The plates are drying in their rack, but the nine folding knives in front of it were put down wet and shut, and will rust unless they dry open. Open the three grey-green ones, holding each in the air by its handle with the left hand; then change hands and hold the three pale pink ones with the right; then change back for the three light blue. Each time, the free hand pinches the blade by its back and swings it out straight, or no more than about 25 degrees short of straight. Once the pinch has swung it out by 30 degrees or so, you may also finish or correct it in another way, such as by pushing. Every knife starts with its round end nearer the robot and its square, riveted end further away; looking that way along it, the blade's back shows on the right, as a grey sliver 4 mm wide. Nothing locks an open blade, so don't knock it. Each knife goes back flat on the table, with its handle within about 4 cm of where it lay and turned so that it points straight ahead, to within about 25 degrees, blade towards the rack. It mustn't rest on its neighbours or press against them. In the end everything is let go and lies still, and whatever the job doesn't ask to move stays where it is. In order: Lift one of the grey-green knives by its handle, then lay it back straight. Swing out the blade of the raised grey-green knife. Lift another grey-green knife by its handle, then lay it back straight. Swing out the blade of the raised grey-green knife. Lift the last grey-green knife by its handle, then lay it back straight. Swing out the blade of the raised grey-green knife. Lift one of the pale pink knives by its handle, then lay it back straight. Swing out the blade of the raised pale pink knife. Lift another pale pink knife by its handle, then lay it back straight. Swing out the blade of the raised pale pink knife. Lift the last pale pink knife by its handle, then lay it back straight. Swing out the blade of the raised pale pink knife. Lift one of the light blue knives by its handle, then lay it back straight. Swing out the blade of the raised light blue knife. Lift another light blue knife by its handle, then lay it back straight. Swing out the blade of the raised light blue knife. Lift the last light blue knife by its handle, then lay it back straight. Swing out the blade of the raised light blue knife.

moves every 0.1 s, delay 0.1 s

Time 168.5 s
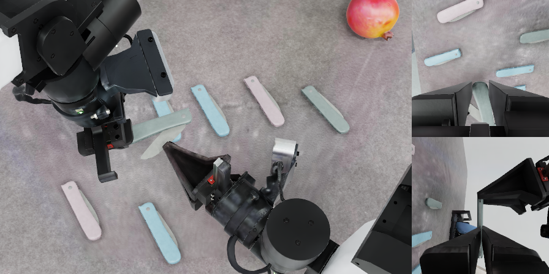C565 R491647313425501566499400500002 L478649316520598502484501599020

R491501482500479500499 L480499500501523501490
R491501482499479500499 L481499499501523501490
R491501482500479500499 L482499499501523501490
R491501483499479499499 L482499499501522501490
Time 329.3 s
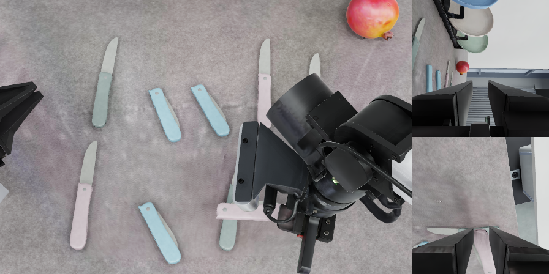C565 R529658296485599503478499402019 L454646330579500562499400501019

R495490504500485502490 L529503487500514500500
R495489505499484503490 L533503486500515500500
R495490504499486503490 L529502487499514500500
R495490504499485502490 L529502487499514500500
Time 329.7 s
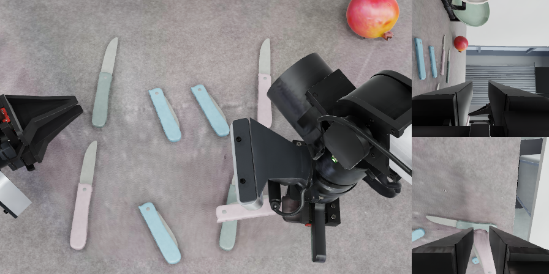C565 R529656298484599499496499400019 L467646326589499546499400501019

R495489505499483502490 L532504486499516500500
R496490505500485503490 L528505486499514500500
R496491504499485503490 L528504486499514500500
R495491505499484502490 L532503485499515500500
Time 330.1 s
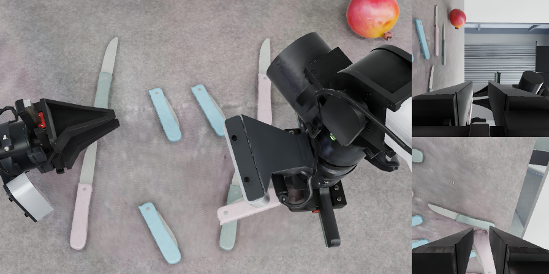C565 R529653300484599496515499401019 L478646321596498529498400501019

R495492504499486502490 L528503486498514500500
R495492505499485502490 L528504486498514501500
R495492506499484502490 L531505485498515501500
R496493505499486503490 L528505486498514501500
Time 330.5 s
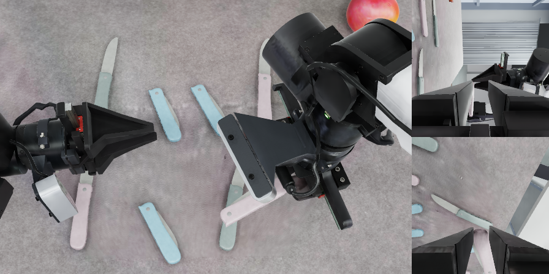C565 R528651303486599493533498406019 L490646316599498510498400500019

R496494505499485503490 L527505486498514501500
R495494506498483502490 L531504485499515500500
R495494506498486502490 L527505486499514501500
R496495504498486502490 L523504488498514501500
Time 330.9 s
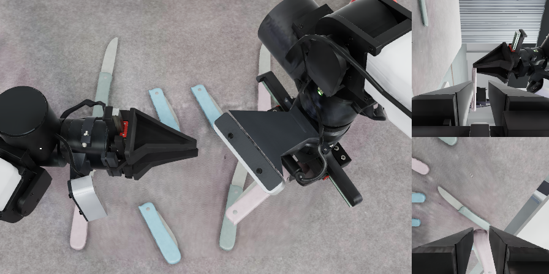C565 R527650306487599490550498414019 L502646311600498492498400500019

R496496503499486502490 L520505489498514501500
R496497503499486502490 L518505489498513501500
R497497502499491502490 L511505492498509501500
R498497501499492502490 L509504493498508501500
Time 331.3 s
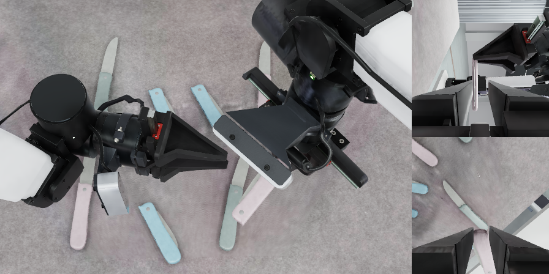C565 R527649308489599488564498423019 L510646308597497476497400500019

R498497501499492502490 L509504494498509502500
R498497501498492501490 L508504494498509502500
R498497501498492501490 L506505494498508501500
R498497500499494501490 L504506495498506501500
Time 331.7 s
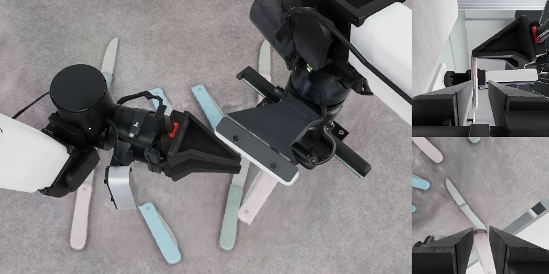C565 R526649309490599486571498430019 L513646306594497466498400501019

R498497500499495501490 L505504495498506501500
R498498500499494501490 L505503495498506501500
R499498500499495501490 L505504496498506502500
R499498499499496501490 L503504497498505502500
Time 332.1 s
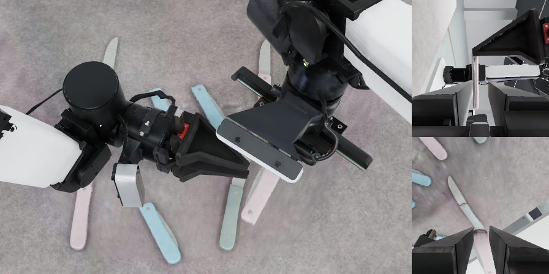C565 R526649310490598485576498435019 L516646305592497460497400501019

R499498499499497501490 L501505497498504501500
R499498499 L500505498
R499498499 L500504498
R499497499 L500503499
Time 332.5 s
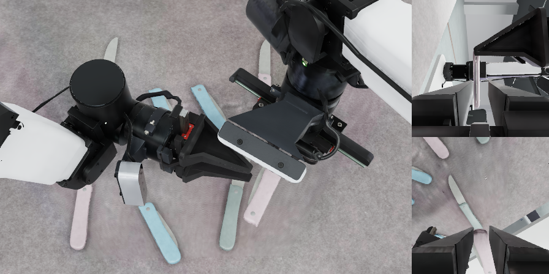C565 R526649310491598485578498438019 L516647304590497457498400502019

R499497499 L500503499
R499498499 L499504499
R499498499 L499504499
R499498499 L500503499
R499498499 L500503499
R499498499 L499504499
R499498499 L499504499
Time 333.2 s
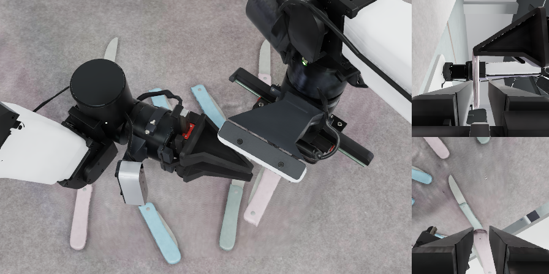C565 R526649310491598485578498438019 L516646304590497457497400502019

R499498498 L499503500
R498499498 L500503500
R498499499 L500503500
R498499499 L499504499
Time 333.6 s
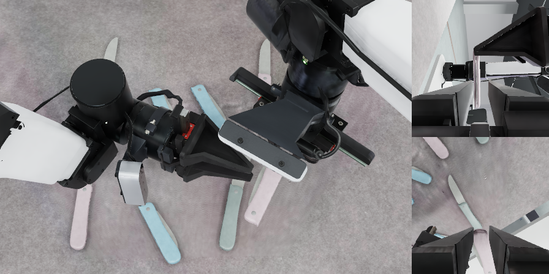C565 R526648310491598485578497438019 L517646304590497457497400501019

R498499499 L499504499
R498500499 L499503500
R498500499 L500503500
R498499499 L500503500
